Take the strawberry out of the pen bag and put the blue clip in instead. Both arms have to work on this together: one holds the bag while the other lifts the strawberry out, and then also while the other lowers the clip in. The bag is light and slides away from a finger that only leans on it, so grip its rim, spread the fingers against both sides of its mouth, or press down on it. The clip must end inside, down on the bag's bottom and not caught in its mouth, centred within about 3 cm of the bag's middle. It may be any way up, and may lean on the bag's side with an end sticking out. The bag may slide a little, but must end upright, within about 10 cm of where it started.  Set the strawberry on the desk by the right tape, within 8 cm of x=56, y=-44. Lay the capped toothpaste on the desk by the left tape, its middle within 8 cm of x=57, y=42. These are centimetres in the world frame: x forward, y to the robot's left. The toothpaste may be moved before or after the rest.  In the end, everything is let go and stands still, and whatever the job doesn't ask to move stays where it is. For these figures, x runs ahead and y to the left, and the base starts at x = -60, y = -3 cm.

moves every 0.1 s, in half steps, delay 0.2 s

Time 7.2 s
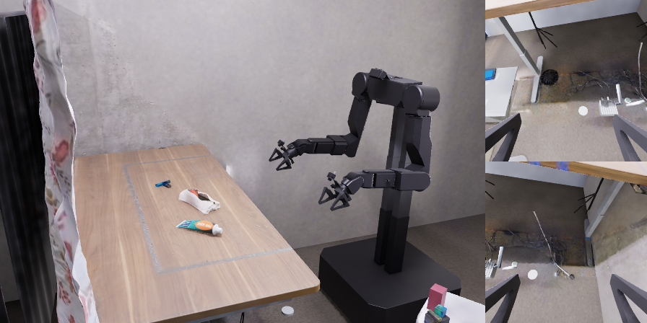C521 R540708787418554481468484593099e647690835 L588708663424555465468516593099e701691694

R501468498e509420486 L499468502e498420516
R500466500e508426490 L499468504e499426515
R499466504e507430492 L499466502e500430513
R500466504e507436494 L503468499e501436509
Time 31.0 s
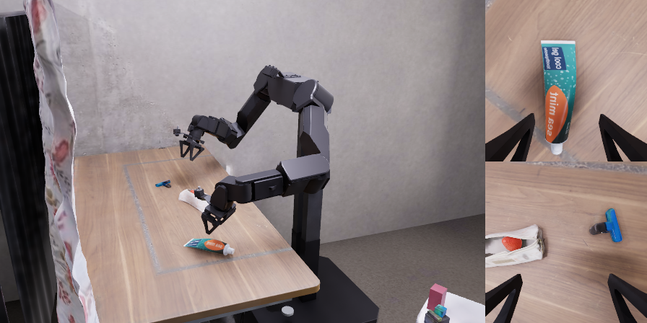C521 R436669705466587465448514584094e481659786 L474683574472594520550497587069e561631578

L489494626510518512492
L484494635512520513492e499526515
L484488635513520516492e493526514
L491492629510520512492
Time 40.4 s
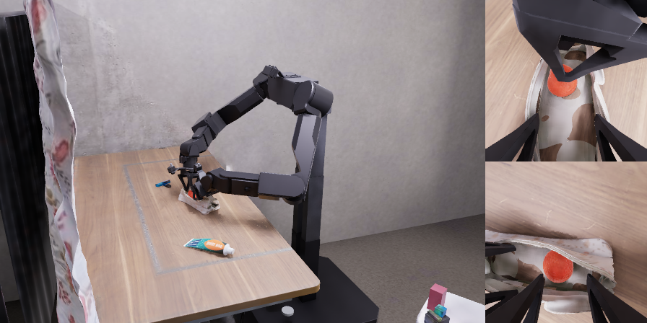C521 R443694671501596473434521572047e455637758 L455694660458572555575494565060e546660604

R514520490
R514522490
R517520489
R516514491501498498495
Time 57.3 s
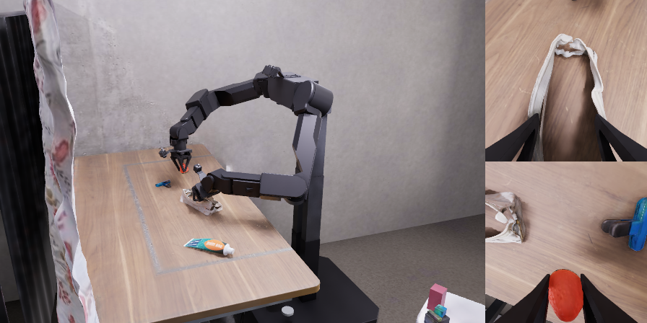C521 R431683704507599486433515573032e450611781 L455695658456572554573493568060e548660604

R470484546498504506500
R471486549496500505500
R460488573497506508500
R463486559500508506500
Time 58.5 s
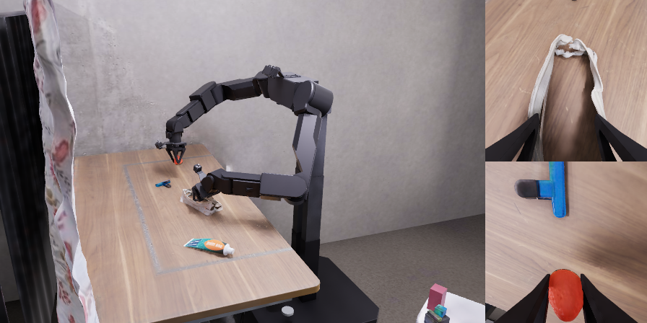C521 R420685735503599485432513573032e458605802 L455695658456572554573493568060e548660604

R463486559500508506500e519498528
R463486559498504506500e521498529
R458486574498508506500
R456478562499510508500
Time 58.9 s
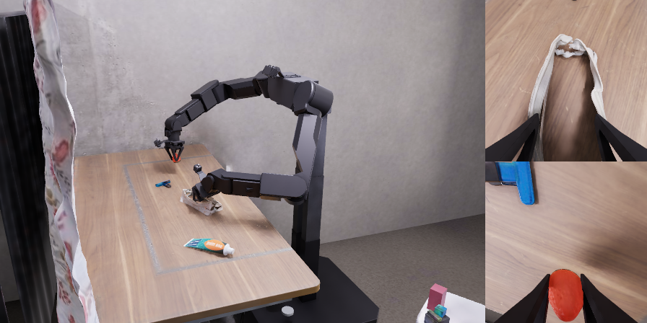C521 R416686747502599486433511573032e462605807 L455695658456572554573493568060e548660604

R458490555498508510500
R462504552497504509500
R463510559500508506500
R465518553500508504500
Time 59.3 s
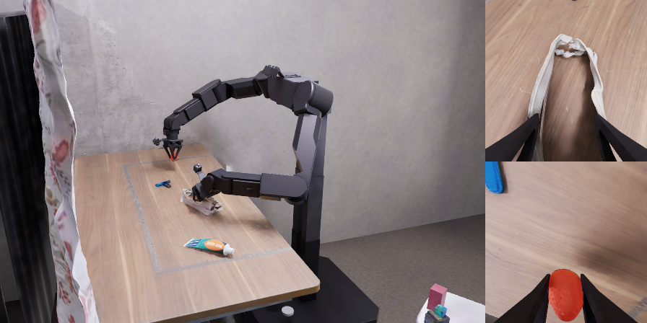C521 R412688757500599486433511574032e464604810 L455695658456572554573493568060e548660604

R472522536500506506500
R477524528500506504500
R484512509
R482508504
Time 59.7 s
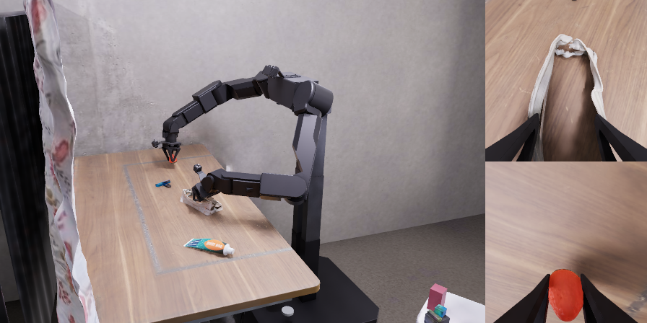C521 R409695766498599486435509576032e464606811 L455695658456572554573493568060e548660604

R483506505
R485508505
R486504503
R484502503
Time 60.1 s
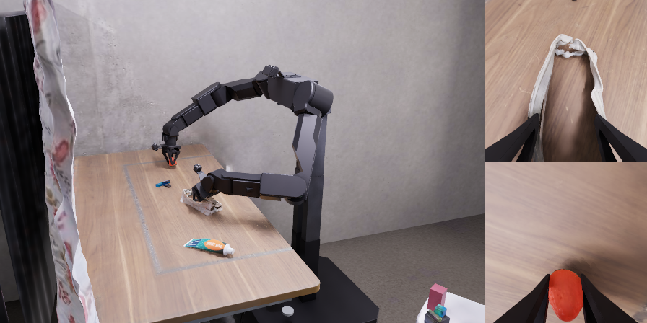C521 R408699767498599486436510576032e464609809 L455695658456572554573493568060e548660604

R485502501e503512499
R487502501e503512499
R489504500
R489500500499502504533
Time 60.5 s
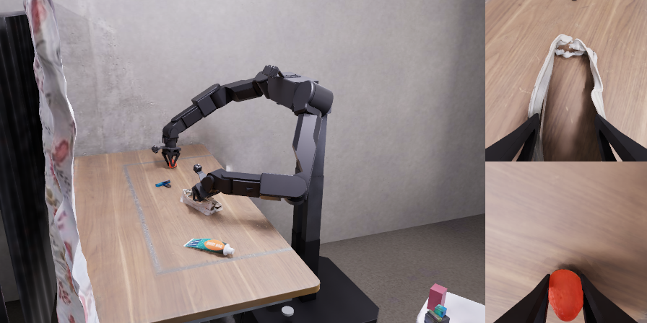C521 R407701768498599486435509575032e463610808 L455695658456572554573493568060e548660604

R491500501499502504533
R491494501499502502521
R483486500
R482486502
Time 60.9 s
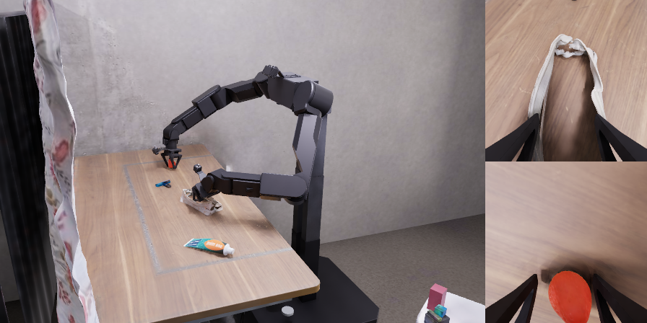C521 R408703767499599486435510575061e464612808 L455695658456572554573493568060e548660604

R482488502499504504500
R482486502498504506500
R482486502499504504500
R482486502
R482486502499504504500
R482488502498504506500
R482488502498504506500
R482488502
R482486502499504504500
R482488502
R482440508499504504500 L501500503499500502495
R484394515499504504500 L505502504500500500495
R479370492496488511500 L509506503500500500492
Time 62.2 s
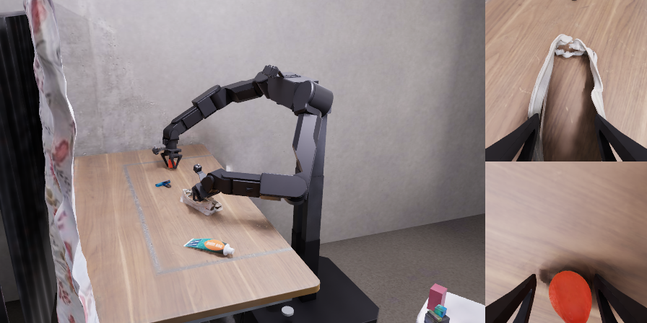C521 R409703768500599487435510575063e464611809 L455695658456572554573493568059e548660604

R477374464495474513500 L511506506500500500492
R486416422496450511500 L512508507500502500492
R488444404496434511500 L511506506500502500492
R489462391497432508500 L513508500498500499492
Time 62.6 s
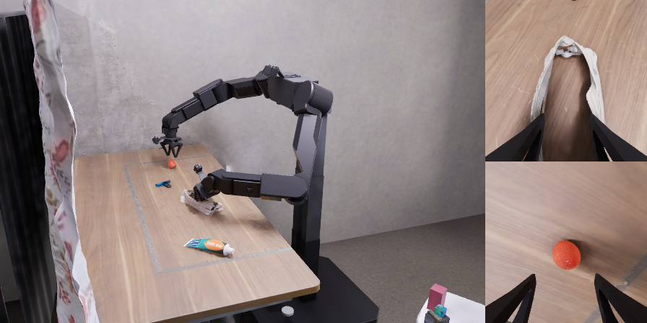C521 R409688769501600490427508567064e465604812 L455695658456572554572493569047e548661604

R486470399501432509500e459510442 L514508497498500499492
R482472410503436510495e463508439 L513508494500500500492
R479468407497440509495 L512508490500500500492
R479468407498436510500 L512506490499500497493
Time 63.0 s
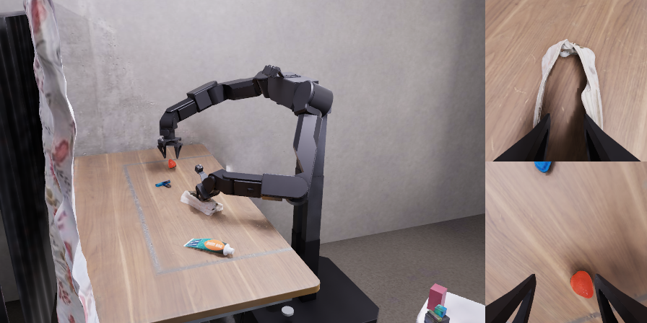C521 R411685750505600494402506520063e458605802 L456696659456571554573493568034e549661604

R478462404498436510500 L508502490
R482468406501438509500 L504498495498500499511
R485472409501438509500 L504496495500500500512
R485476409501436509500 L504494495500500500520
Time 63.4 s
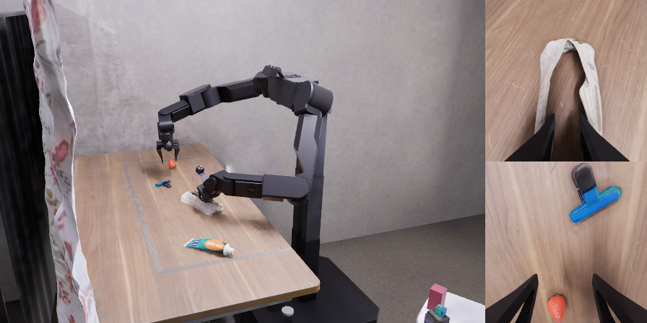C521 R412684732504600497405503470059e451607787 L457697658456572554573493568027e550661604

R485478407497438508500 L504494495500500500514
R489494404492466504500 L504494495497500501521
R498518408489492500500e489498426 L504492495497500501514
R497520456e493490457 L504494495500500500508
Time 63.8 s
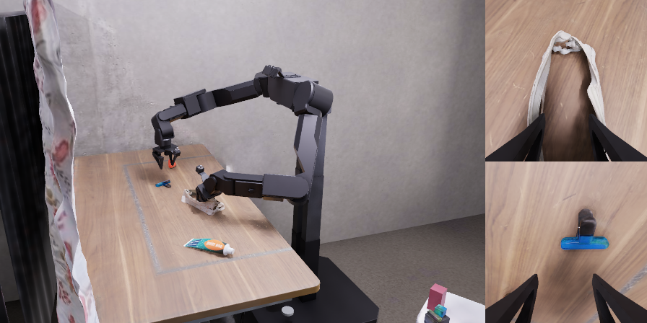C521 R411685718500600504428503430059e446609770 L457696658456572554573493568050e550661604

R486498503 L502498494
R476476506498504506500 L502498494
R476472502496504505500 L503500493
R477472500494504504500 L503500493
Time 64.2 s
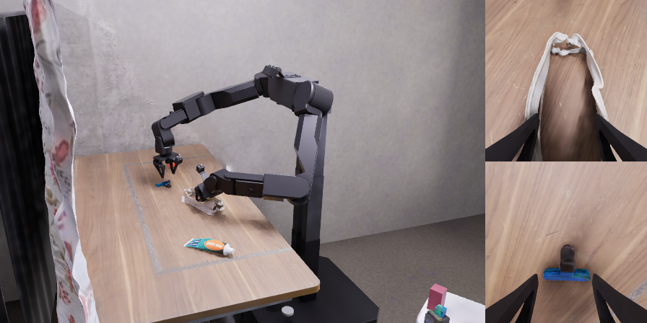C521 R414691708502600502431503428059e445610761 L458695658456572554573493568060e550661603

R482478502497504503500 L502500494
R492488499 L501500496
R495494496
R500496496
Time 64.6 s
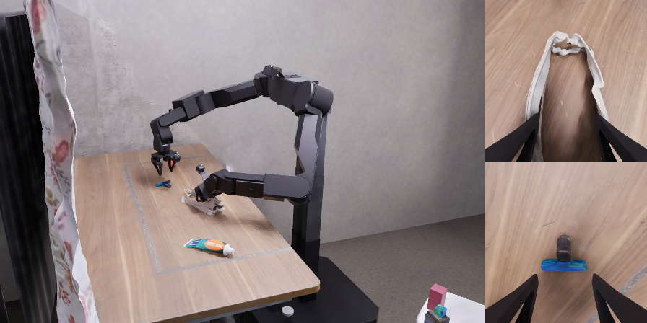C521 R411688709500600501430501429059e445608761 L458695657456572554573493568060e551661603

R500496496
R499496497
hold
hold
hold
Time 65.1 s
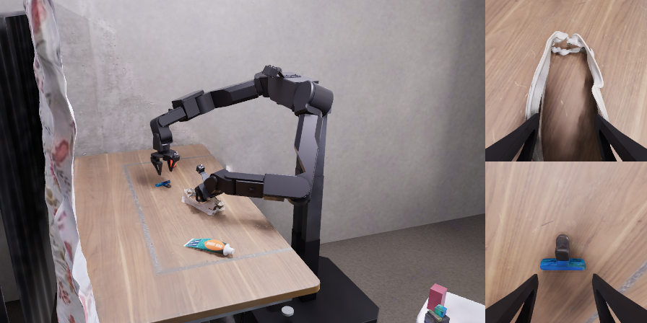C521 R411688708500600501430501429059e445608761 L458695657456572554573493568060e551661603

hold
R504524501500500500495
R505544504500500500495
R509554510
R518548509
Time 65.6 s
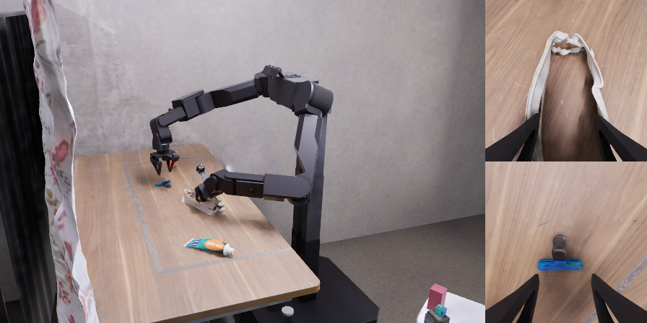C521 R409688708499600499429498429055e445608761 L458695657456572554573493568060e551660603

R517542506e499502485
R510538502e498496482
R510534508507498498500
R504520501
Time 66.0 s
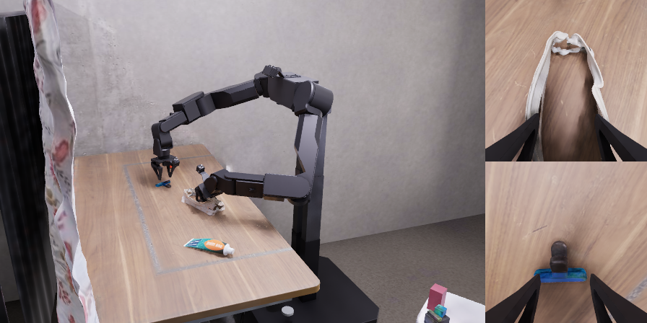C521 R410696709500600498429499430054e445610760 L458695657456572554573493568060e551660603

R506522500
R507522503
R509524503
R509528503
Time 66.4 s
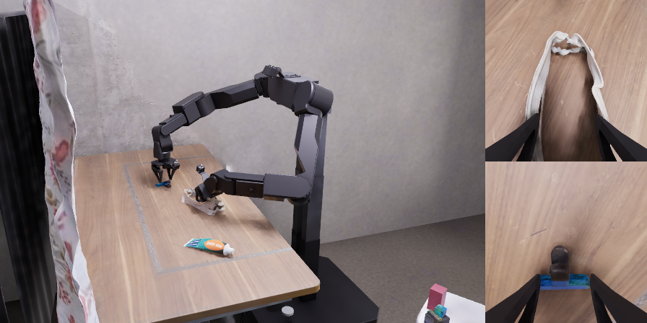C521 R410698708500600498428499430054e445611758 L458695657456572554573493568060e551660603

R511530504e499500485
R513526505505498498495e500498487
R512514507505496498495
R506504500500498500492
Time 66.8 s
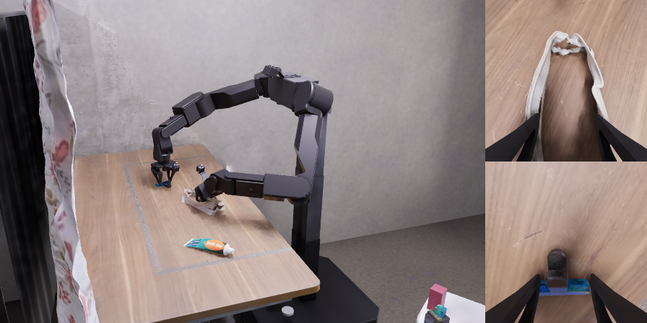C521 R410701709499600499429499430053e445611757 L458695657456572554573493568060e551660603

R504504501502498501492
R508504501503498499492
R506504502501498498492
R505502498500498500492
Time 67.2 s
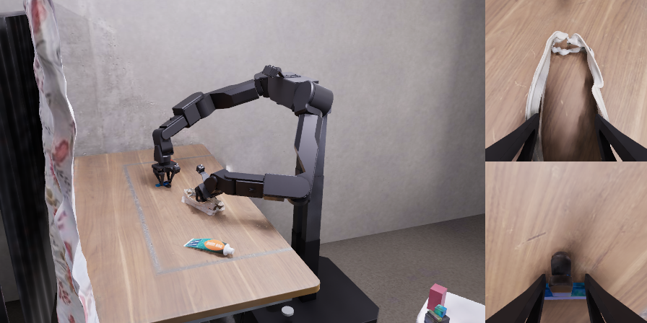C521 R410702709499600500429500430041e445611756 L458695657456572554573493568060e551660603

R502502501502500501492
R503500497498500499492
R503500497498500499492
R503500499500500500492
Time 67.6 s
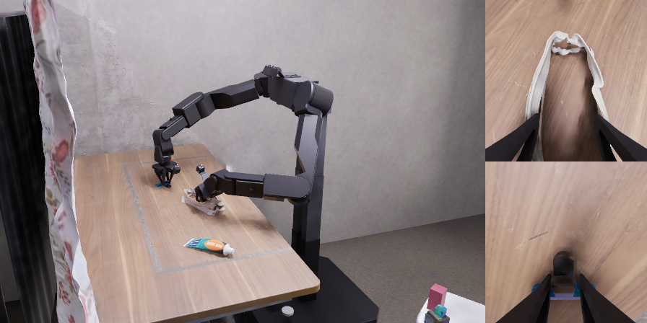C521 R410702710499600501429500430028e445611756 L458695657456572554573493568060e551660603

R503500497500498500492
R503500499498500499492
R502500501500500500495
R500500500500500500495
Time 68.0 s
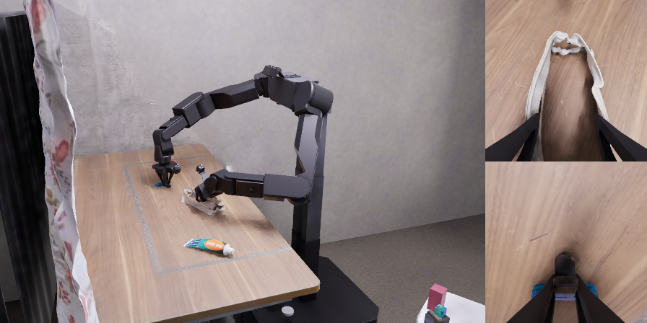C521 R411702709500600500429500430020e445611756 L458695657456572554573493568060e551660603

R500500500500500500506
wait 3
R500462500497510497500
R500422500492520493500
R490404498480538490500
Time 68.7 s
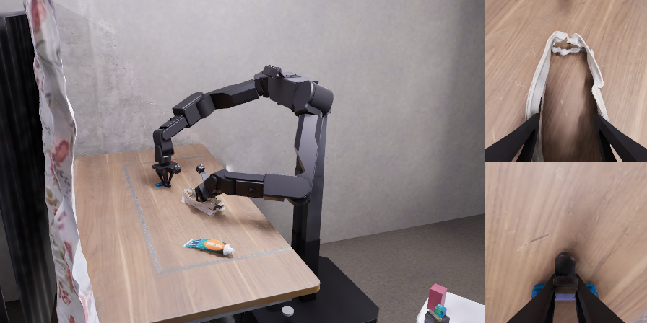C521 R412702709501600501428501430020e445611757 L458695657456572554573493568060e551660603

R480404501476552489500
R487422501477556487500
R497432497478556485500
R515442476478552485500
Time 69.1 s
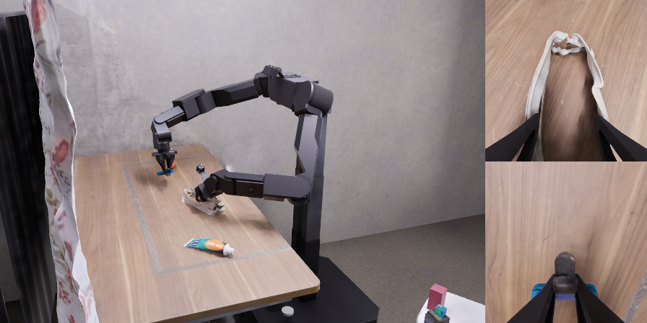C521 R413686708509599487411503455020e446608768 L458695657456572554573493568060e551660603

R533450457478550485500
R558470430476548485500
R578490418477546483500
R590498412475542480500
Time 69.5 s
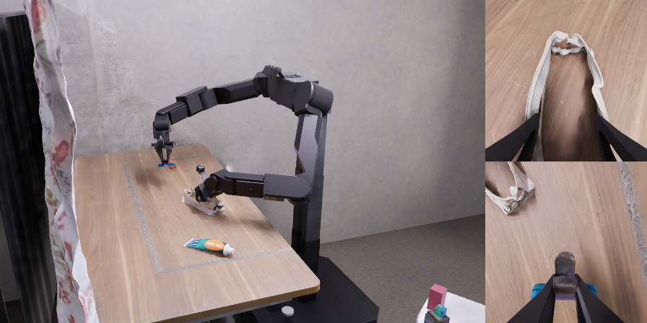C521 R414674701508594466400508498020e448608779 L458695657456572554573493568060e551660603

R585490408475542482500
R582486407475544482500
R586484402475544482500e521582474
R592494402475540482500e525594460
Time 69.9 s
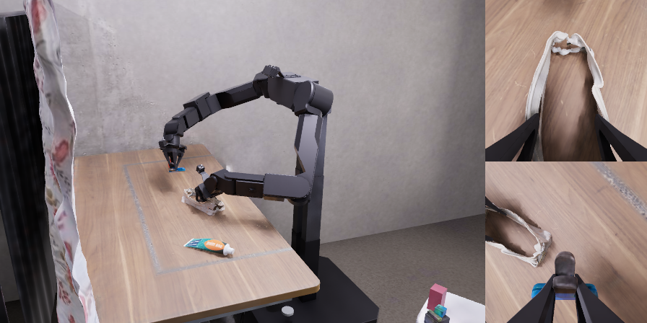C521 R425674686501587450409522535020e451617781 L458695657456572554573493568060e551660603

R588504407472538483500
R573524431481528489500
R563536446486520493500
R536524471491510495500
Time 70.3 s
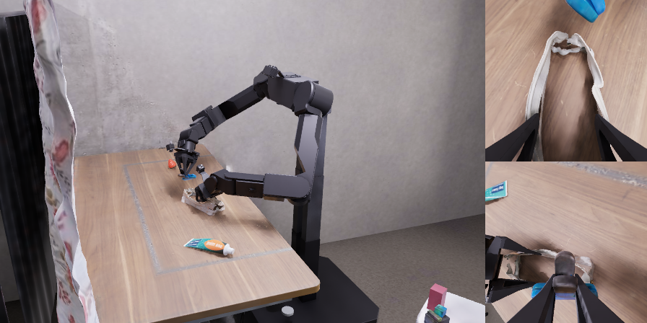C521 R440676669492578438428539558020e456633774 L458695657456572554573493568060e551660603

R518506487
R494492498
R492492499
R494494500
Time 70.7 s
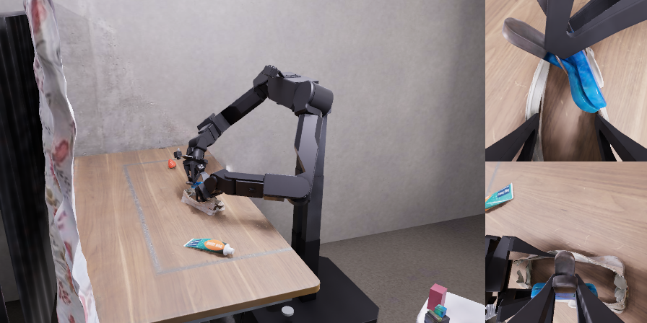C521 R447681664491575435434544560020e459641770 L458695657456572554573493568060e551660603

R494494500
R496496500
R496496500
hold
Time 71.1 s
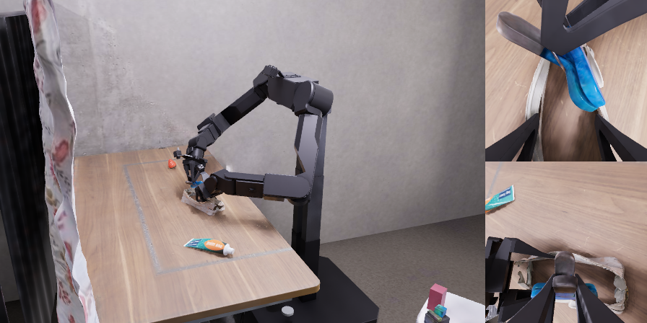C521 R447680663491575435434544560020e459641770 L458695657456572554573493568060e551660603

hold
R500516500498504506500
R503532499495506513500
R522550499499504508500
R534560500502502501500
R529542498
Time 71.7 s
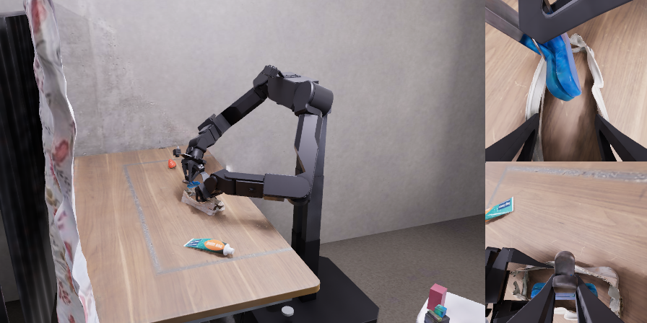C521 R444681663482571432433542561020e460642770 L458695657456572554573493568060e551660603

R530536494506496496500
R526532495508494495500
R525534496507496494500
R520532499509496493500
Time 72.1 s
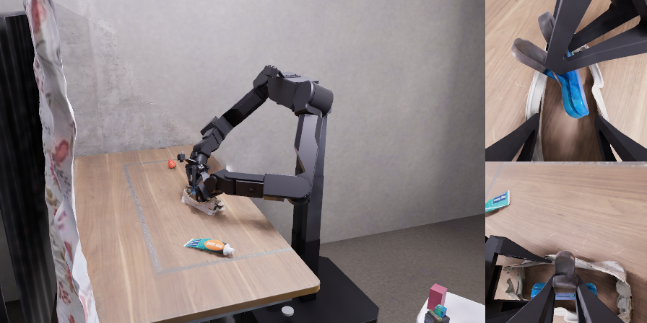C521 R448686663482571432432541561020e463646770 L458695657456572554573493568060e551660603

R522532499512494490500
R518528498512494492500
R514524497513492488500
R511522498516490485500
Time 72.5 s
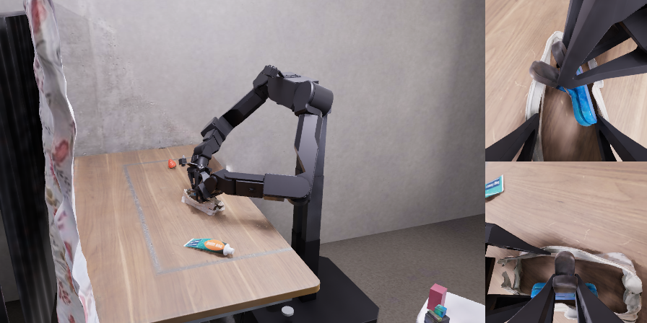C521 R451690663487575436432541561020e462646769 L458695657456572554573493568060e551660603

R510522497518492487500
R511522500514494490500
R513522500510494491500
R513522500507496494500
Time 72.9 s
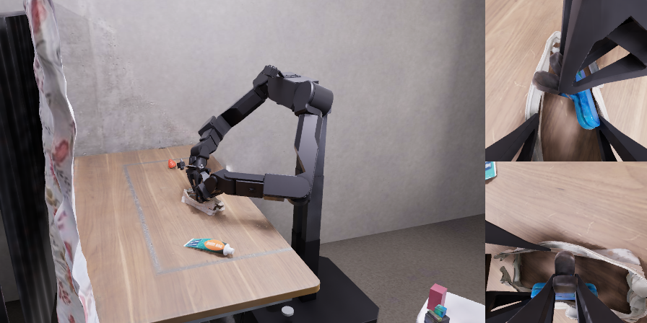C521 R451691662496581442432541561020e460644766 L458695657456572554573493568060e551660603

R512520502506498496500
R514518503506498496516
R515518501506498496516
R511516500505498498511
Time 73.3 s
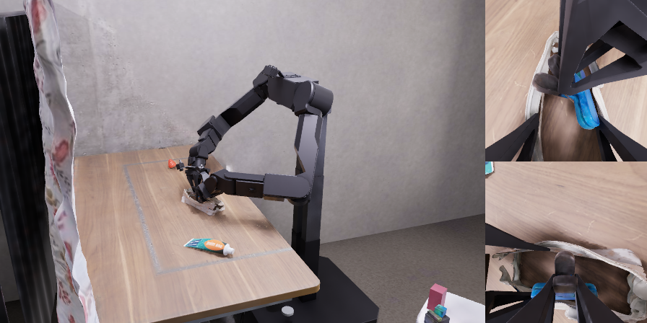C521 R451692662499582443432541561022e460643765 L458695657456572554573493568060e551660603

R504510500
R502504501e504508500
Re506508500
hold
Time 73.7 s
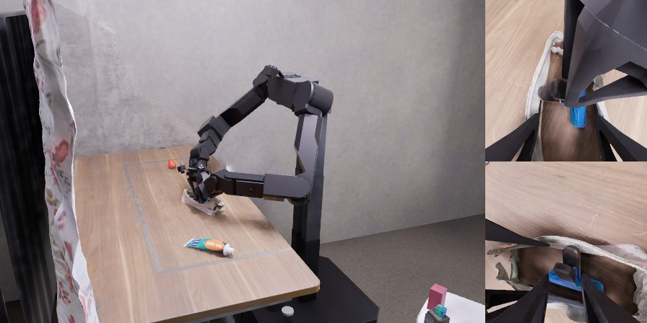C521 R453694663501584445432541561035e460643764 L458695657456572554573493568060e551660603

hold
hold
hold
hold
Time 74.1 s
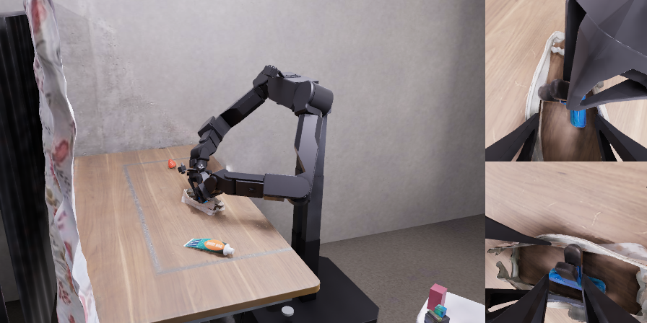C521 R454694662501584445432541561035e460644764 L458695657456572554573493568060e551660603

hold
hold
R483480511
R469460520
R457438529
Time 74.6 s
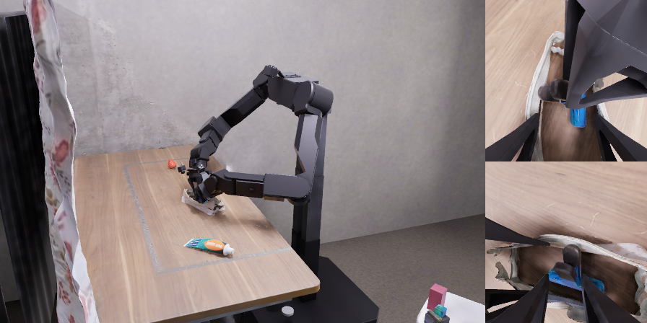C521 R454694663501584446432541561035e460643764 L458695657456572554573493568060e551660603

R452420531
R466418522494498504500
R469430525495498502512 L500498500500500500495
R461440535497498501512 L500498500500500500495
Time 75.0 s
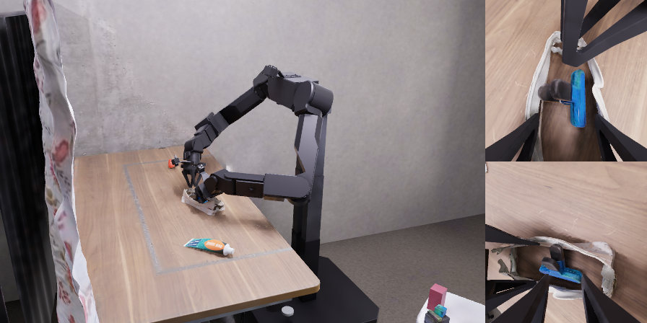C521 R446686668501585447433540563035e457639769 L458695657456572554573493568060e551660603

R454444538497498503507
R449444539496500505514e497472537 L500498500500500500492
R448450542499500504513e498474535 L500496500500500500495
R451456539499502502507 L500496500500500500492
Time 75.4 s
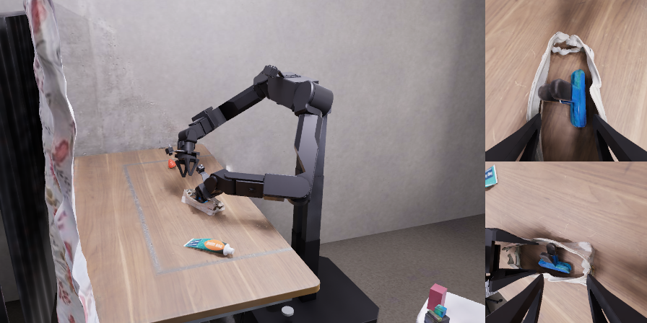C521 R439676674502584446433541562049e456633775 L458695657456572554573493568054e551660603

R462472527 L500494500499500502492
R479482511 L500494500499500502492
R495490502 L503488499499500502492
R497490501 L504482495500500500492
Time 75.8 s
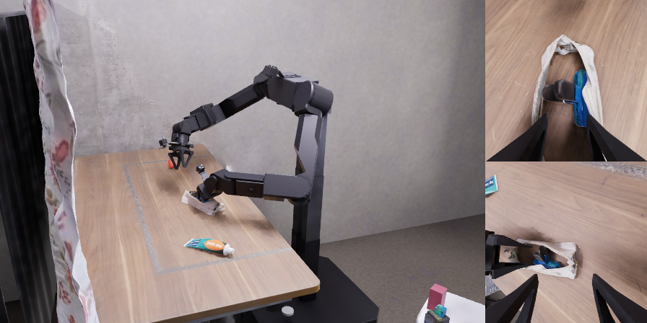C521 R433671680500584446433540562059e455630780 L458695657456572554573493568040e551660603

R497490503 L511460489500500500492
R495492502 L513442481499500502492
R497496503 L524432470
L532438465
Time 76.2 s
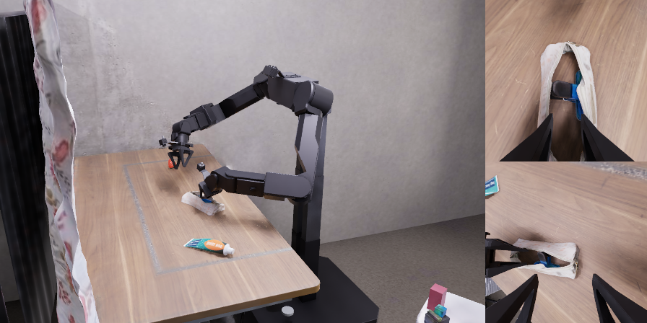C521 R432670680500584446433540562059e455629780 L460691656458573554572491569028e552659601

L533446463
L520468482
L519478488499500502517
L521478489502500501517
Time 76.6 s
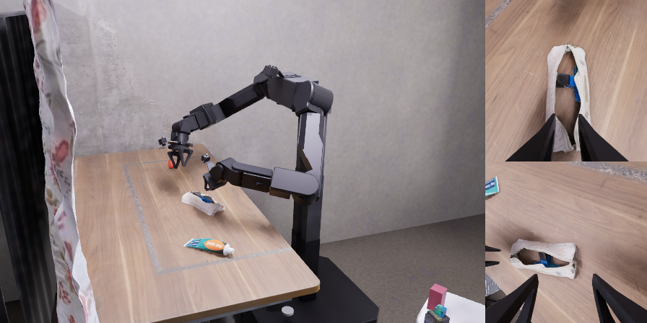C521 R432670680500584445432540562059e455629780 L465680649456572554572493569024e557655595

L523476479499500502510
L518480481
L517482489
L515486495
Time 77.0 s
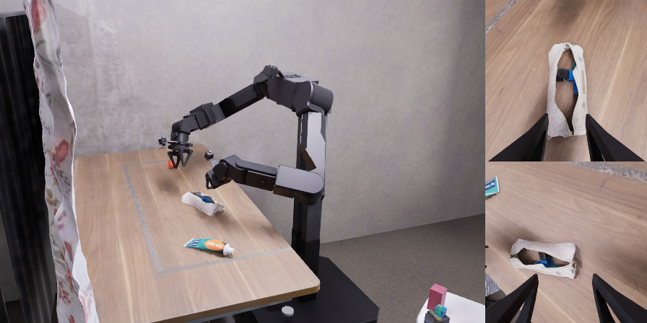C521 R432670680500584445432540562059e455629780 L468677646456572554572493569040e561652593

L512488492
L511488493
L512488492
L512488492
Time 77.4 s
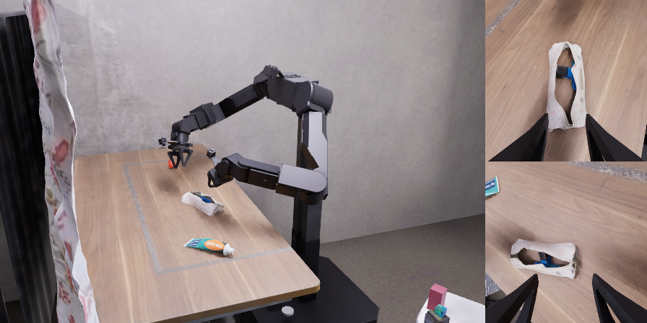C521 R432670680500584445432540562059e455629780 L470674644456572554572493569040e563651591

L508492495
L504496500
L505498504
L503500503
